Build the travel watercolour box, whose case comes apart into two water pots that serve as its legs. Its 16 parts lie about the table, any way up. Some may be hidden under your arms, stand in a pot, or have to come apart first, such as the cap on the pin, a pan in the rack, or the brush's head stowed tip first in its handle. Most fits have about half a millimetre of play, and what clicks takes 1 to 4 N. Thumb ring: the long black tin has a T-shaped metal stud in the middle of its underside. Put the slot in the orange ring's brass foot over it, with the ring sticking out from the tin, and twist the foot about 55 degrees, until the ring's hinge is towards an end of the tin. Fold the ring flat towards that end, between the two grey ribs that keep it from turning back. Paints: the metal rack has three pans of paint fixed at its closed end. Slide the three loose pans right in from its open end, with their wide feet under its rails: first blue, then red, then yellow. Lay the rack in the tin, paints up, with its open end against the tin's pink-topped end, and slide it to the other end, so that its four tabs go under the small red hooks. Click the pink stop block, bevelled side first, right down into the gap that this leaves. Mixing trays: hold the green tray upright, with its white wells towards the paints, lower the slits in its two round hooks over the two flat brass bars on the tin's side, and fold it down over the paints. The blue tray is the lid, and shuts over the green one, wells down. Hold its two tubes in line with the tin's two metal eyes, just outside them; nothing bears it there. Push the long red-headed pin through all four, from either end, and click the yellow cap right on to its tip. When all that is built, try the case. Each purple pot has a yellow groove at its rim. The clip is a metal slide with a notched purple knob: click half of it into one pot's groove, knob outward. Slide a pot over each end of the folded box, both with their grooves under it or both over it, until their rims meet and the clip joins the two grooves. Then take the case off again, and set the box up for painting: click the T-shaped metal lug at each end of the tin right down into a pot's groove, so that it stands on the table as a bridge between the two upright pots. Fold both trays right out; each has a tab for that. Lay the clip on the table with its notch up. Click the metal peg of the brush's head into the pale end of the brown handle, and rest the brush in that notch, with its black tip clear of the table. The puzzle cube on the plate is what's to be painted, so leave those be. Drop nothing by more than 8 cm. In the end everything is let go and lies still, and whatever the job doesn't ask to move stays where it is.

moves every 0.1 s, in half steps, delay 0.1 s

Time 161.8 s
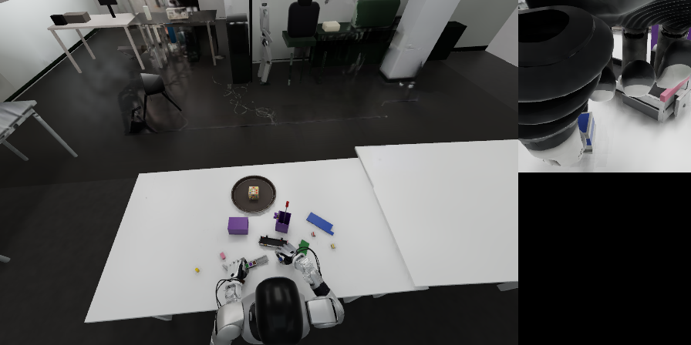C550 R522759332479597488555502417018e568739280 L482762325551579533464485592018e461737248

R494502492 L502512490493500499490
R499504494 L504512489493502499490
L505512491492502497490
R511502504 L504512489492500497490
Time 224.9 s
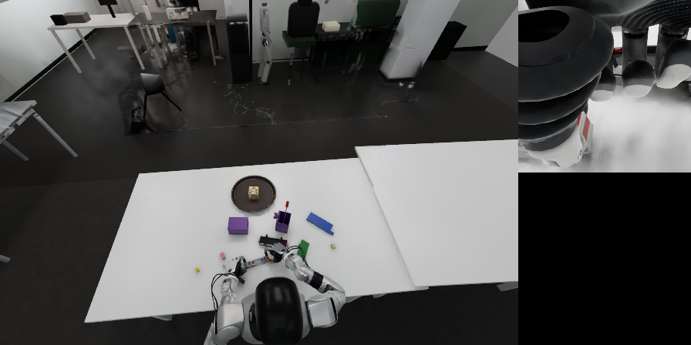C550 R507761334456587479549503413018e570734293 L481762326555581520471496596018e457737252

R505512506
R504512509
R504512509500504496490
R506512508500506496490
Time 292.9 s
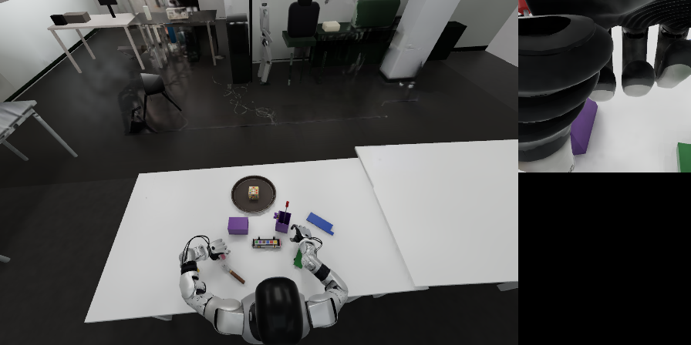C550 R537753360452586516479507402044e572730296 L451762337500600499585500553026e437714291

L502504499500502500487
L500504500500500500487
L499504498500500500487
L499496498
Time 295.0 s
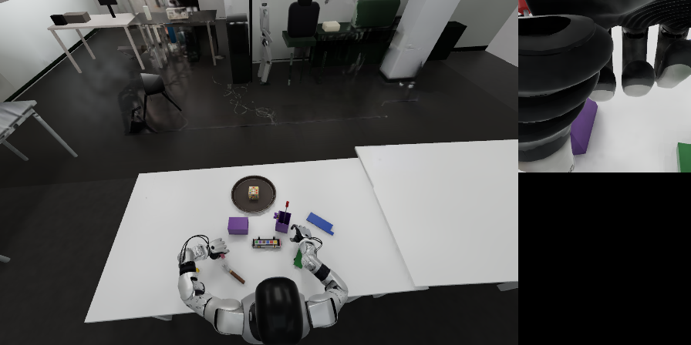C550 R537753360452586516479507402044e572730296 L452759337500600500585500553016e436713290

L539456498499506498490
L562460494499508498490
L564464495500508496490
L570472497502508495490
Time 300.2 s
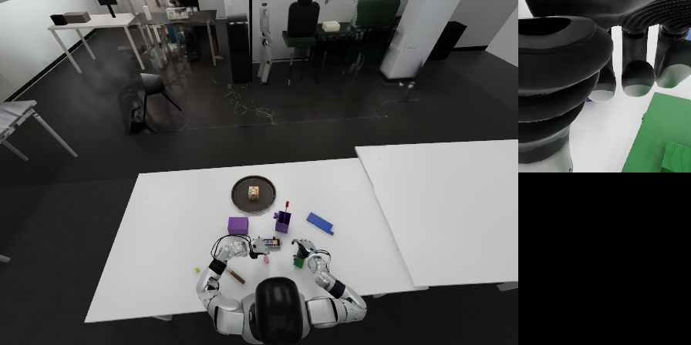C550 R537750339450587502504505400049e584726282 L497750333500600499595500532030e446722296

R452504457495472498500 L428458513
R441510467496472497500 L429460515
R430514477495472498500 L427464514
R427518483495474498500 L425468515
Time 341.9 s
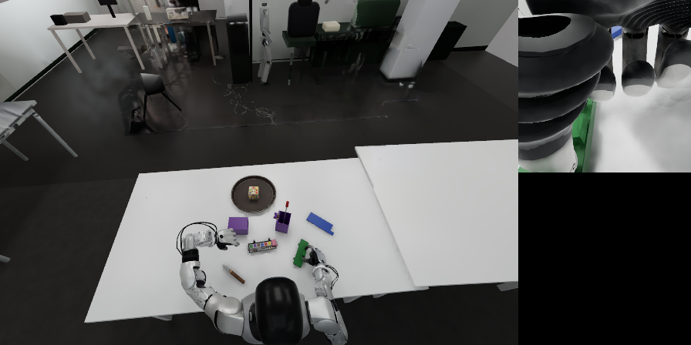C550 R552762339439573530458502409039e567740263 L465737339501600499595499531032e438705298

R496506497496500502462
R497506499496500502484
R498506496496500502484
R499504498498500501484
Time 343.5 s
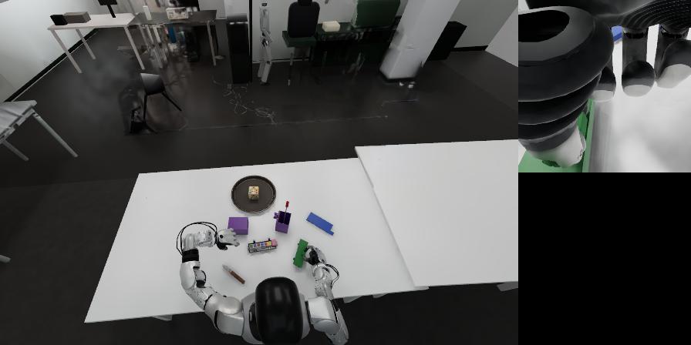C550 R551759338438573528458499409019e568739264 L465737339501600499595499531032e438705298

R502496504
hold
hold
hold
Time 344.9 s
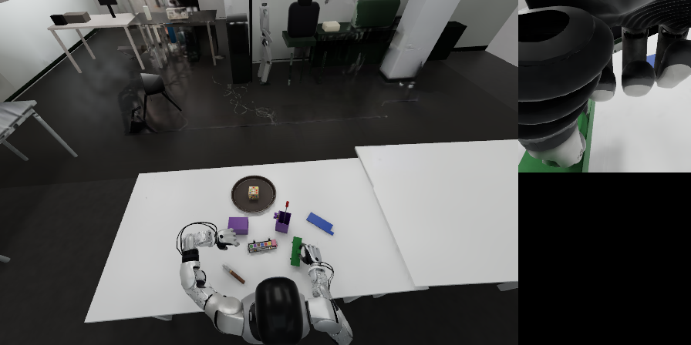C550 R544754339452581534480528406019e571738263 L465737339501600499595499531032e438705298

R467490496523476471490
R465488497523474471490
R467488496523474471490
R467490496522476471490
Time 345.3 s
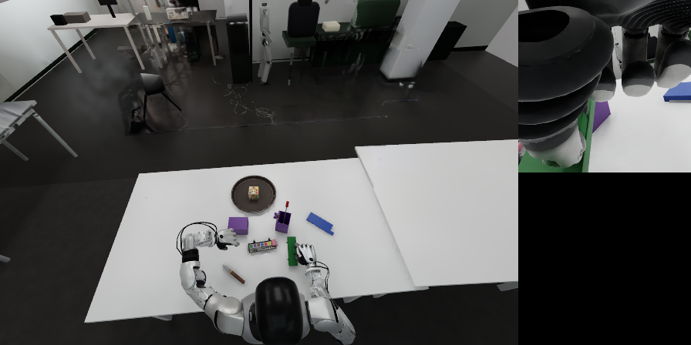C550 R539752339461583539501543410019e573736265 L465737339501600499595499531032e438705298

R468492498521476470490
R469490500522476469490
R470490499522476469490
R470492497523478471490
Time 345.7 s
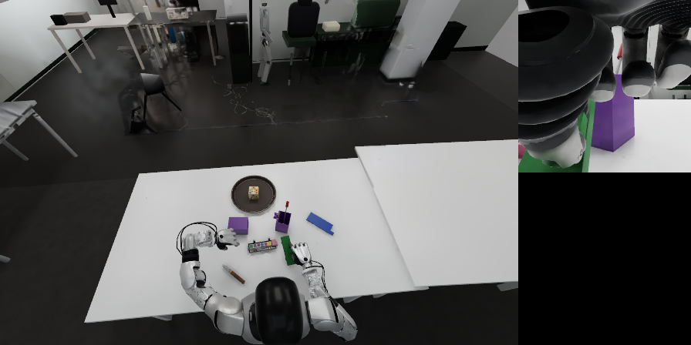C550 R534749339470584546523553418019e575736267 L465737339501600499595499531032e438705298

R470492497523476471490
R470492497523476471490
R470492497522476469490
R468492498522476469490
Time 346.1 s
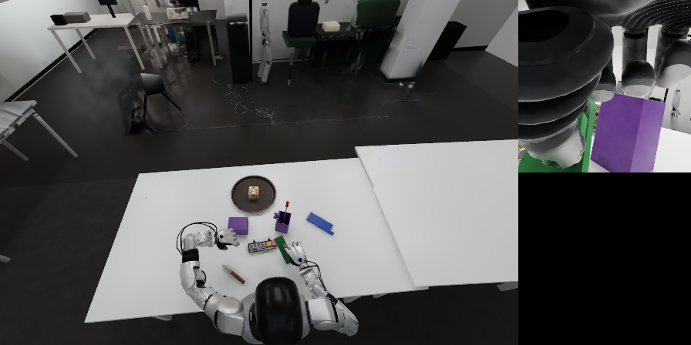C550 R528747339477581555544558432019e576735271 L465737339501600499595499531032e438705298

R470492497522476469490
R470494497522476469490
R470496497521478470490
R470496499521478470490
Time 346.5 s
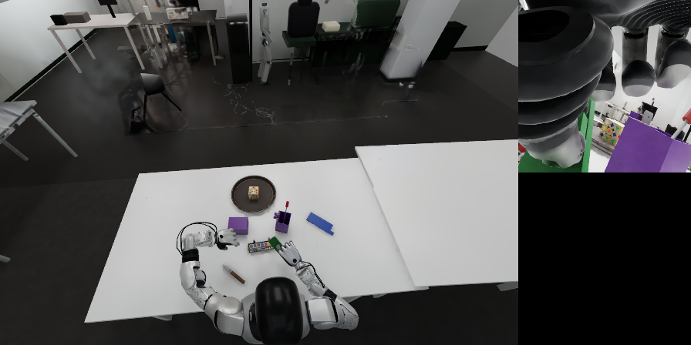C550 R523744339483575563564557449019e577734275 L465737339501600499595499531032e438705298

R472496498522476469490
R472498498522476469490
R470498499523476471490
R470498497522476471490
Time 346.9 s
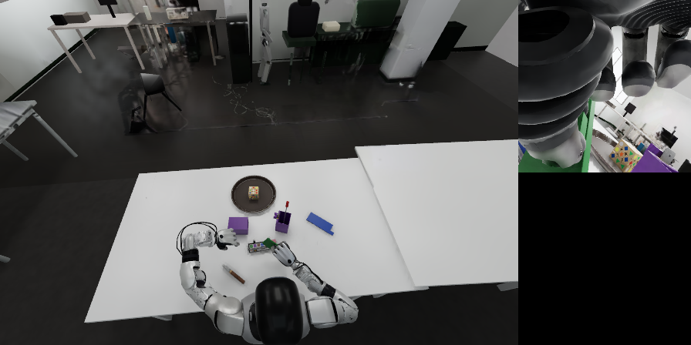C550 R518743339486568572580550468019e578732281 L465737339501600499595499531032e438705298

R470498499522478469490
R470500499522478469490
R471500501522478469490
R473504500522478469490
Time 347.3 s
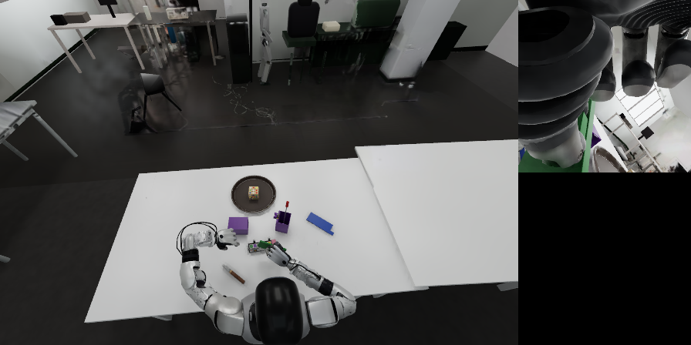C550 R512741339486560579592538487019e577731287 L465737339501600499595499531032e438705298

R473504500522478469490e499478543
R473506500522478469490e498474546
R473510500522478471490
R482512500512486483490
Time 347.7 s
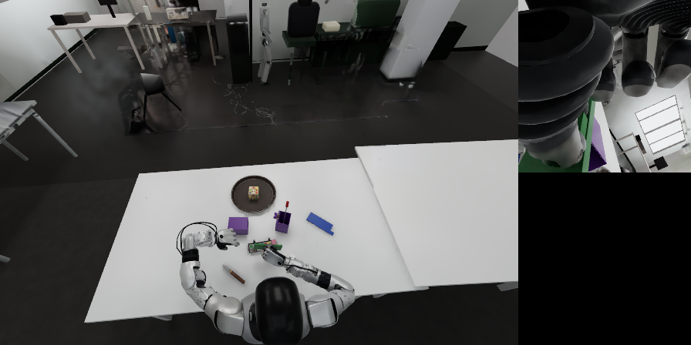C550 R507741339484550585598521506019e577727294 L465737339501600499595499531032e438705298

R487514500510490484490
R486510503511490486490
R486508503513490485490
R492516502506494490490
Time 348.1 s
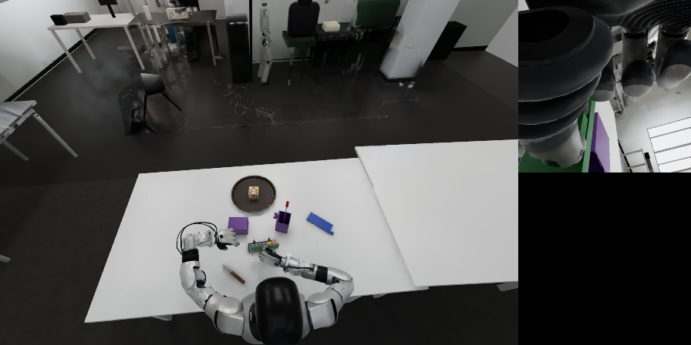C550 R503742339481544588598509516019e576723301 L465737339501600499595499531032e438705298

R496518502504498494490
R498518505503500496490
R496512506505500497490
R498506505
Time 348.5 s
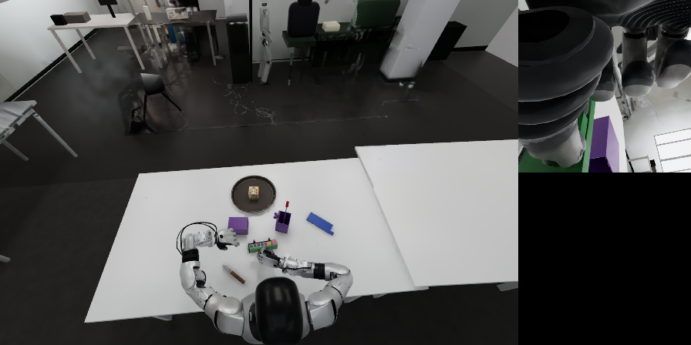C550 R502746338481543588598504520019e575719305 L465737339501600499595499531032e438705298

R500500504
R501498506
R500494509
R500494509
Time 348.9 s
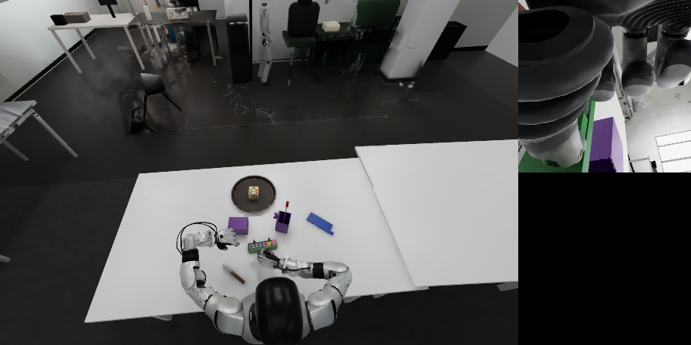C550 R502747338481543588598503520019e574718306 L465737339501600499595499531032e438705298

R499494507
R500496504
hold
hold
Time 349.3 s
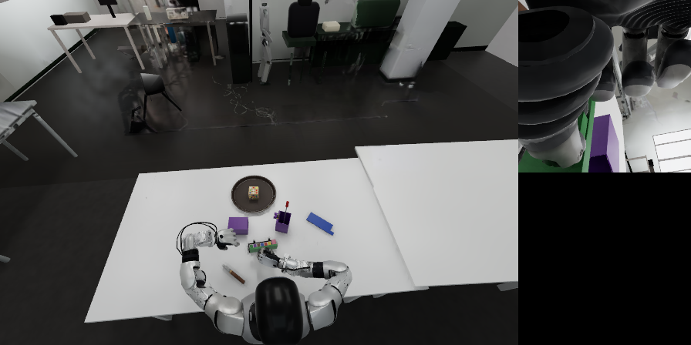C550 R502746339481542589598503519019e574718307 L465737339501600499595499531032e438705298

hold
R500504500
R500508500
R497510499
R497510499
R497508499
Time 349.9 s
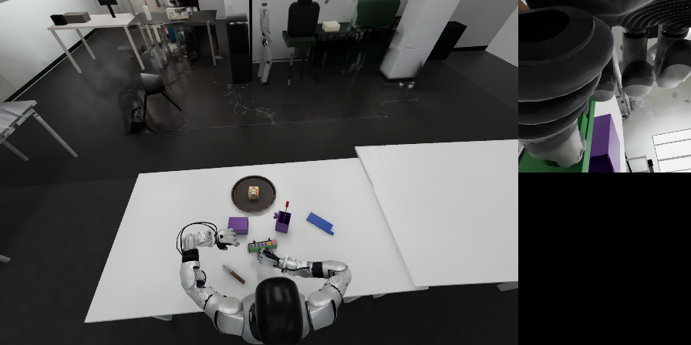C550 R502747339481542589598504519019e573718307 L465737339501600499595499531032e438705298

R498506501
R501504502
R504502504e498486510
R507502501e499482512
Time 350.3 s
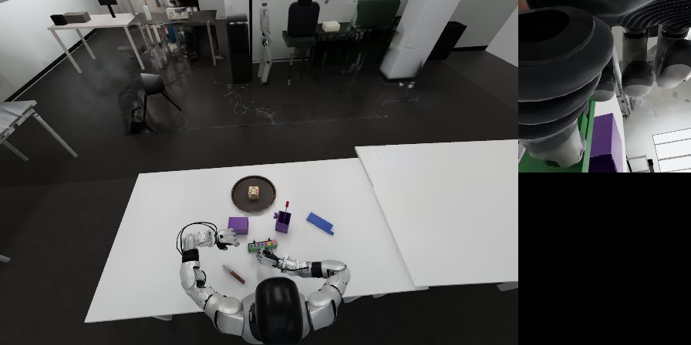C550 R502748339481541589598503519019e573718308 L465737339501600499595499531032e438705298

R508506498
R508510494
R504506494
R497504495
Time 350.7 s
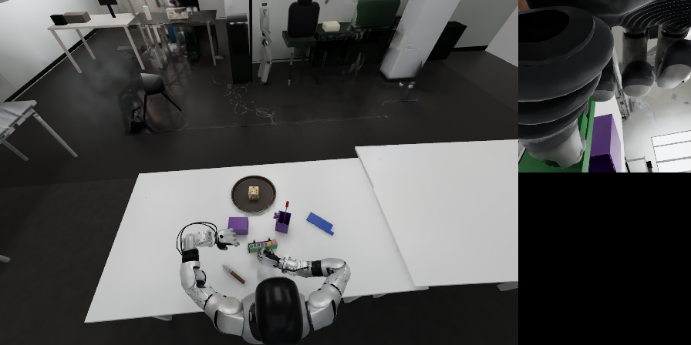C550 R502748339481541589598503520019e572716309 L465737339501600499595499531032e438705298

R493504495
R495506498e489490514
R502506504e489486514
R508508503
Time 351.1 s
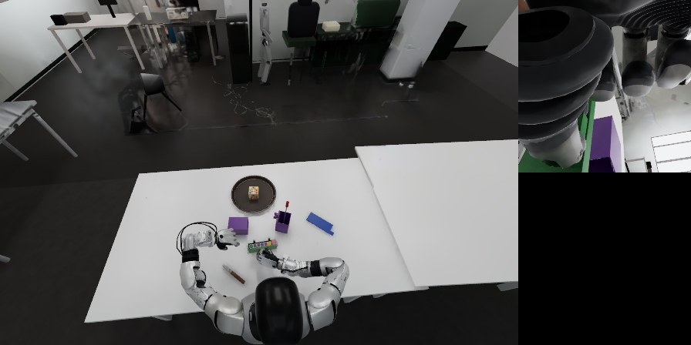C550 R501748339480540589598503520019e571715310 L465737339501600499595499531032e438705298

R511512499
R505510497
R503510496
R501512497e491496509
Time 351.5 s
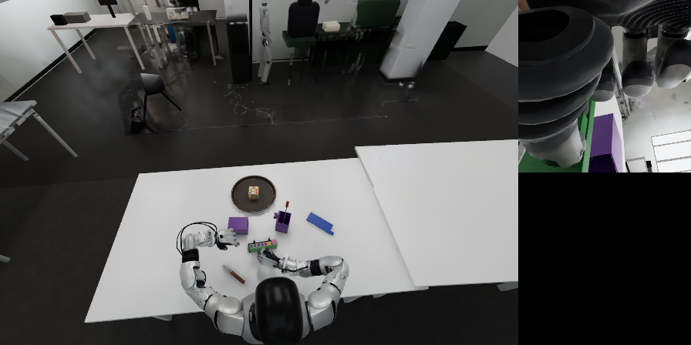C550 R502748339481541589598504520019e571714311 L465737339501600499595499531032e438705298

R501514497e489494510
R503514496
R504514496
R503512496
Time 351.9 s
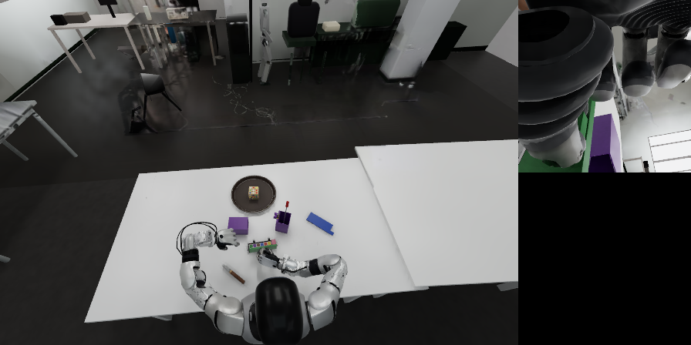C550 R502748340480540590598505520019e569713312 L465737339501600499595499531032e438705298

R503512496496500496490
R503512496496500496490
R503512496
R503508496
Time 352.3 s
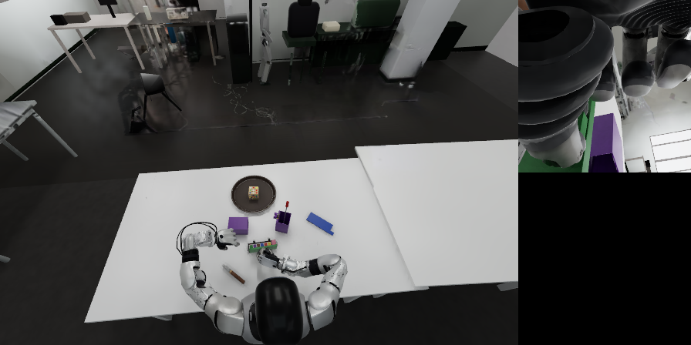C550 R502749339481541589598504520019e569713313 L465737339501600499595499531032e438705298

R501506497
R501506497
R501506497
R502506499
R502504499
R502504499
R501504497
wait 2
R502498499
R500492500
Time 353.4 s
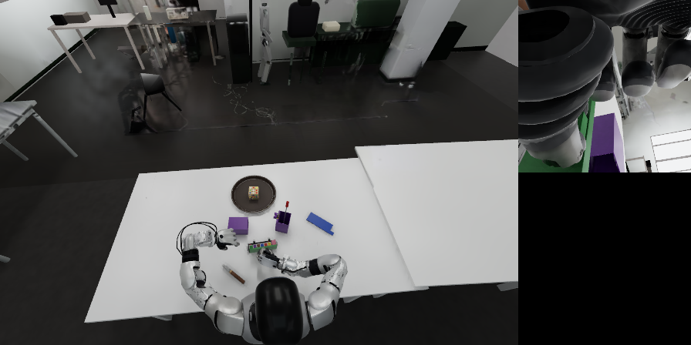C550 R502749339481541589598504520019e569713313 L465737339501600499595499531032e438705298

R500488500498502496490
R500484500
R500482500503502496490
R498480501e491476513
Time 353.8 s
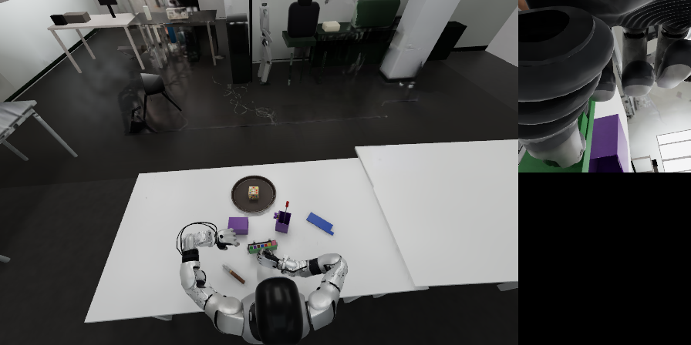C550 R502749338482544588598502520019e569712313 L465737339501600499595499531032e438705298

R498480505504502500490e489478514
R501484506
R500484504504502504490
R498484505504502504490
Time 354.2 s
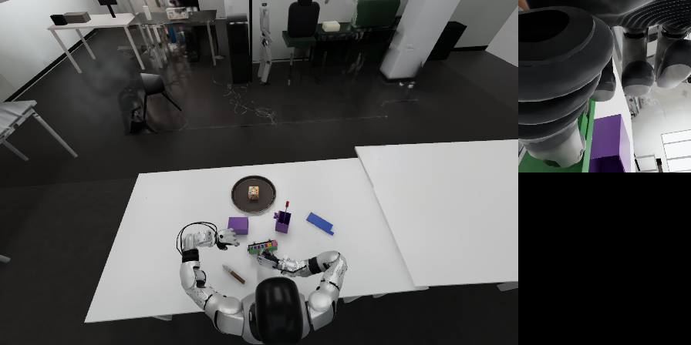C550 R502749338483544588598499519019e568710314 L465737339501600499595499531032e438705298

R496484506504502504490
R496486506504500504490
R496488506
R496490502
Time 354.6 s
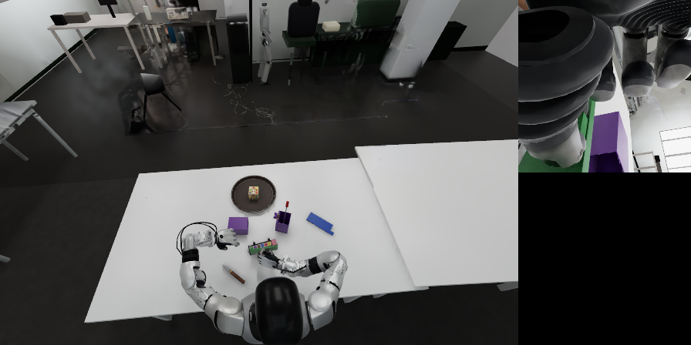C550 R502748338484544589598499518019e568709315 L465737339501600499595499531032e438705298

R497490504
R497492504
R498494501
hold
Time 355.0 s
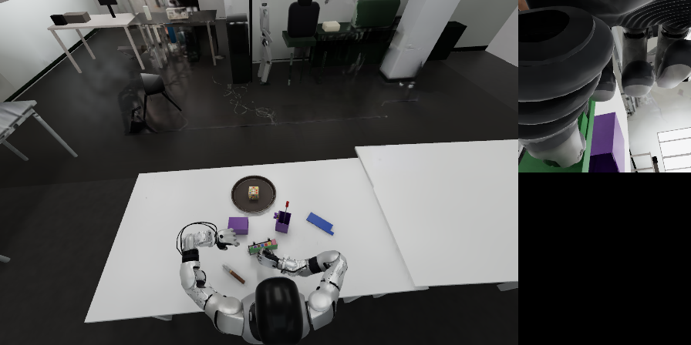C550 R502747339484543589598500518019e569709315 L465737339501600499595499531032e438705298

hold
hold
hold
R500496500
R501492502
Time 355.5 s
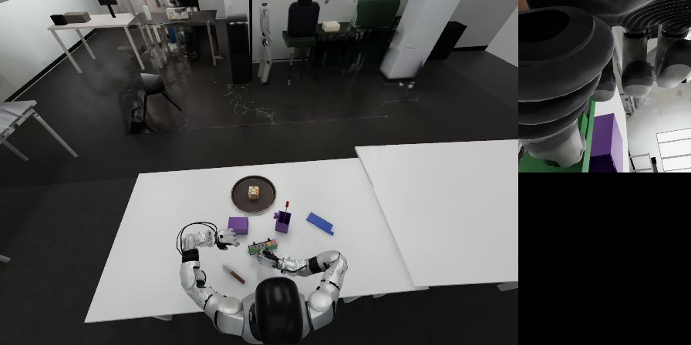C550 R502747339483542589598501518019e569709315 L465737339501600499595499531033e438705298

R502494499499496498490
R504500496497490499490
R505504491497484499490
R506508490496484497490
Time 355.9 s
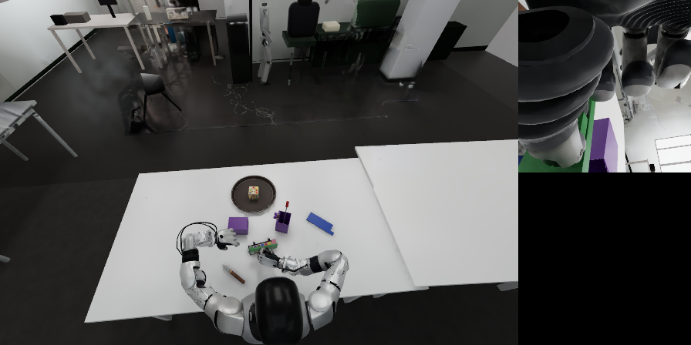C550 R502745338479541589597501523019e569707315 L465737339501600499595499531033e438705298

R506508495496490497490e500486504
R506508499e496488504
R506508499
R504510500
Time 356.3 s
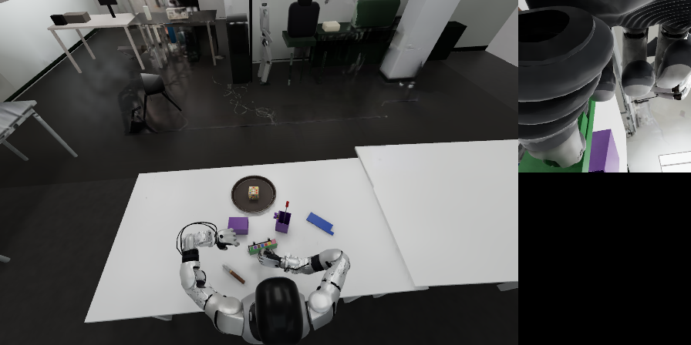C550 R502745337473541587596501529019e570705315 L465737339501600499595499531033e438705298

R503508501
R503506501
R503506501
hold
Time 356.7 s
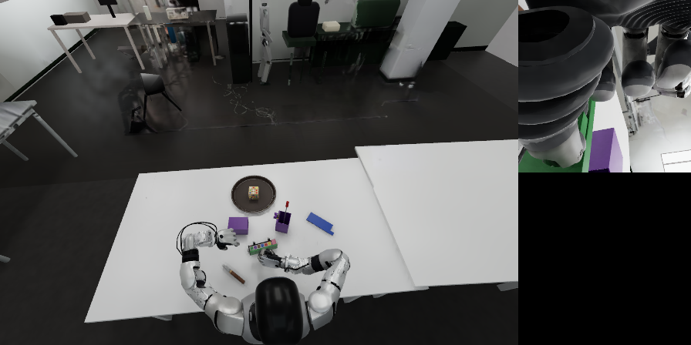C550 R503746337474543587596501529019e570705315 L465737339501600499595499531033e438705298

hold
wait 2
R502502499
R504504500
R503506501
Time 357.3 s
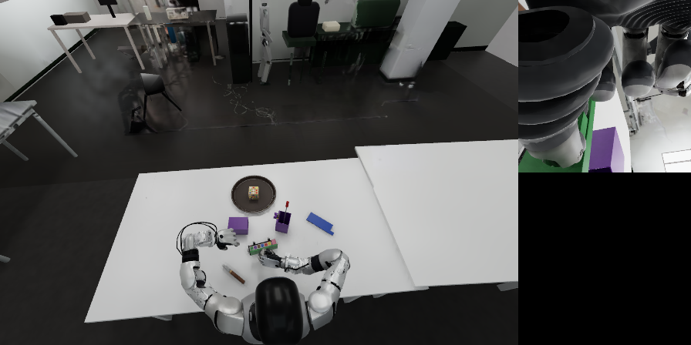C550 R503746337474543587596500529019e570705315 L465737339501600499595499531033e438705298

R504508500
R502508499
R502506499
R502506499e492496506
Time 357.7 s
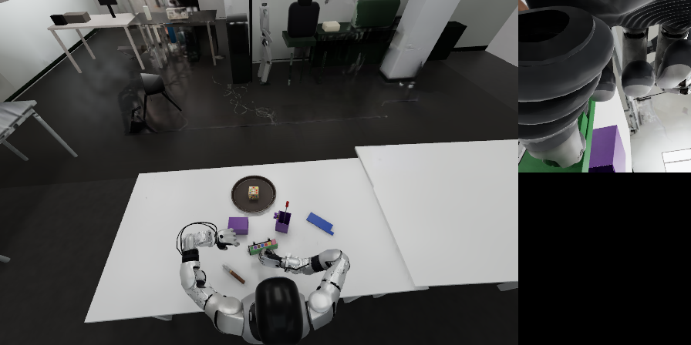C550 R503747338474543587596500528019e570706315 L465737339501600499595499531033e438705298

R504506498e490494507
R504504498
R504506500
R498504501
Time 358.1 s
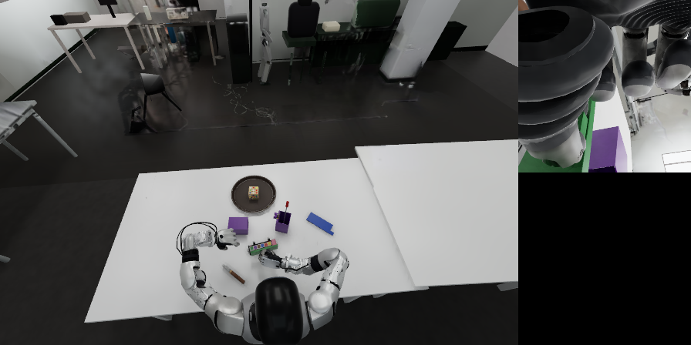C550 R503748337474543586596501529019e569705316 L465737339501600499595499531033e438705298

R496502500
R500502500
R503502501
R505504502e490494507
